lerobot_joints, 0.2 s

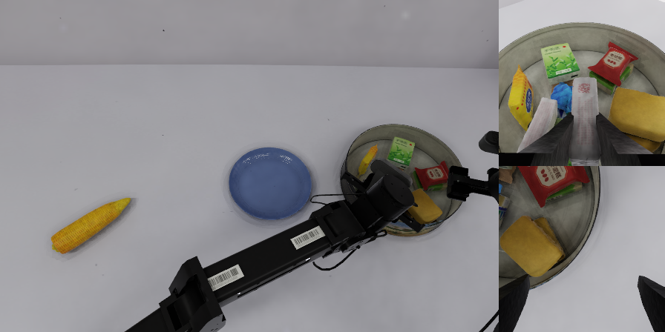R joints -22 98 96 -75 0 -8, 334 -432 152, 22 -7 -97, -23 -97 2, 86. L joints -61 154 147 -26 -16 -10, 379 -290 110, 64 -58 -50, -67 -74 0, 21. Camera 16 -1 788, 52 1 -86, 2 -100 0
{"right_j1.pos": -21.9, "right_j2.pos": 97.6, "right_j3.pos": 96.3, "right_j4.pos": -74.8, "right_j5.pos": -0.4, "right_j6.pos": -7.8, "right_grip.pos": 98, "left_j1.pos": -61.5, "left_j2.pos": 153.6, "left_j3.pos": 147.3, "left_j4.pos": -25.6, "left_j5.pos": -16.4, "left_j6.pos": -10.1, "left_grip.pos": 24}

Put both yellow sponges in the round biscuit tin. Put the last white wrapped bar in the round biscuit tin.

{"right_j1.pos": -22.8, "right_j2.pos": 96.8, "right_j3.pos": 95.5, "right_j4.pos": -73.3, "right_j5.pos": -0.8, "right_j6.pos": -7.0, "right_grip.pos": 100, "left_j1.pos": -61.5, "left_j2.pos": 156.7, "left_j3.pos": 149.3, "left_j4.pos": -25.8, "left_j5.pos": -17.7, "left_j6.pos": -10.9, "left_grip.pos": 17}
